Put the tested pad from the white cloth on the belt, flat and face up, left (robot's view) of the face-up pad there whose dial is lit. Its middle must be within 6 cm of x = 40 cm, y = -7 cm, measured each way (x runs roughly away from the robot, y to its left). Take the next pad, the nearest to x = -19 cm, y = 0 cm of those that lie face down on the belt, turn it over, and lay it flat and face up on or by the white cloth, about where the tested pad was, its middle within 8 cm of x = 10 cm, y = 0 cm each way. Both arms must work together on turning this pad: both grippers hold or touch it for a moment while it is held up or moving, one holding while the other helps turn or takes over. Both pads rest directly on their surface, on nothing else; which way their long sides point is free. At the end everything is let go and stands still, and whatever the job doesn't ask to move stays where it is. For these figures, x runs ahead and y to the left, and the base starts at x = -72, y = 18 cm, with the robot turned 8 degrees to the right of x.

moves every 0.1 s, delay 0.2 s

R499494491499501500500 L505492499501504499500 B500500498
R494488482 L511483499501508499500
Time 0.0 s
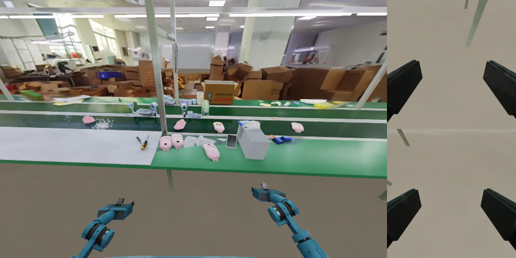C530 R609692386502566575600501497072e612654253 L397706369500567575600499501072e392658237 E500530

R493481469498502501500e516500481 L516471497502513499500
R493477459497503501500e521499478 L521463495503518498500
R494475458497502500500 L522461494503519498500
R492474461496503501500 L521461495503519498500
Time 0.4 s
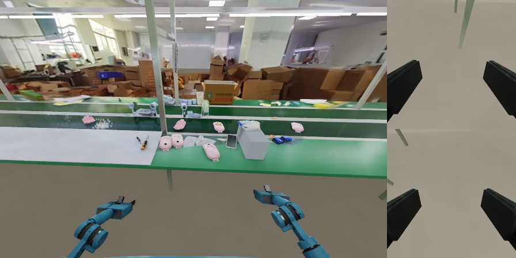C530 R609686376504568573600502493072e615655249 L403697368513564576599495487072e382656236 E500530

R492474469496503502500e509498495 L522460495503519498500
R491473475497502502500e511497502 L521460494503519498500
R493473481497502500500 L522461494503519498500
R493473486497503501500 L523461495503518499500
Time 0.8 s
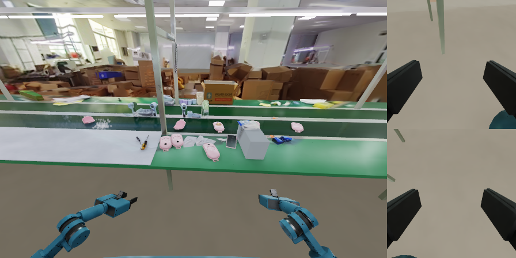C530 R608674359508572569599501487072e619654244 L414678365540559570590491457072e357646242 E500530

R491472492498503501500 L524461495503518499500
R491472494498503501500 L525460494503519498500e451448539
R491472497497503502500e493495532 L526461494503519498500e451438545
R491472500497502502500e492493536 L525463494503518499500
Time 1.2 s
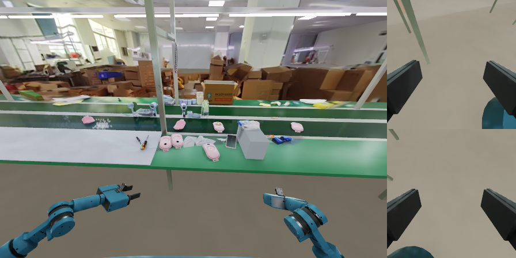C530 R607664354511575565598500482072e618654250 L424663363558554561576490436072e341633253 E500530

R492471502497502501495 L527462495504518499495
R491472503497503501495 L528461495504518498495
R491472505498503501500 L528460495503518498500e491449543
R491472504498502501500 L527460495503518498500e499459539
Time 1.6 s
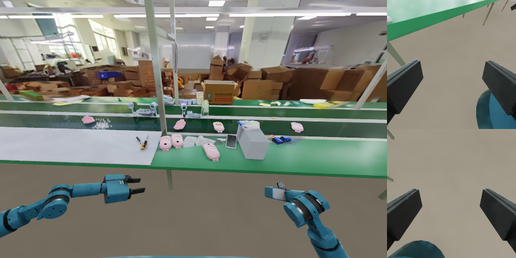C530 R606653354514579560597501476069e614651264 L437645359575548545555491417070e328612270 E500530

R491471504497502501500 L527459496504518498500
R491471504497503501500 L530458496504518497500
R491471505498503501500 L530458496504518497500
R491472504497502501500 L530458495504518497500
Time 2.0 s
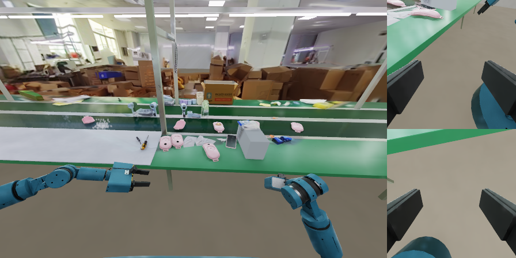C530 R604642355517581556596500471068e608645280 L450629356587543524530493405069e329599286 E500530

R492472504497502501500 L531458495503518497500
R492471504498502501500e479476531 L531459495503518497500
R492477503498502501500e482481524 L524467496503514498500
R492483503 L518475497503510498500
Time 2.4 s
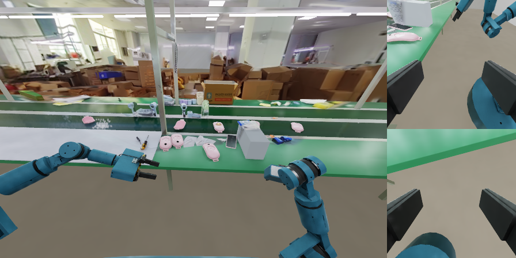C530 R602631356519584551594500466068e603636293 L463612353593538502503497400069e340598299 E500530

R495491501 L509488498502505499500
R496497500 L502497500
R497500500
R497500500 L499502500
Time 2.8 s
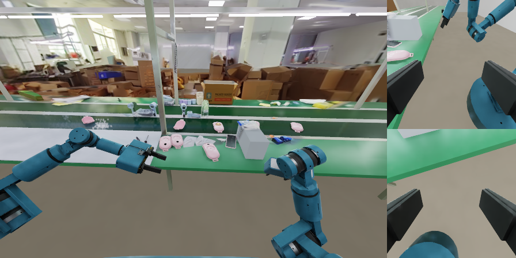C530 R601625357519585550593500464068e599631300 L470603352593535492491500400069e348596307 E500530

R497500499
R498499499
R498500500
hold
hold
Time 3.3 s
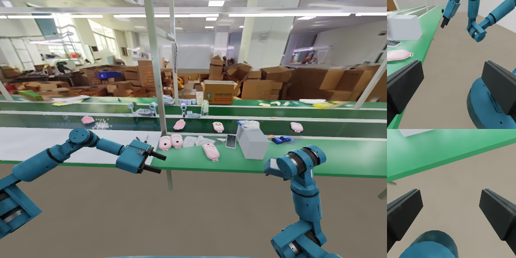C530 R600625357519585549594500465068e599631300 L470603352593535492491500400069e347596307 E500530

hold
Le494485502
Le489471504
Le488466504
Le490464505
Le491460505
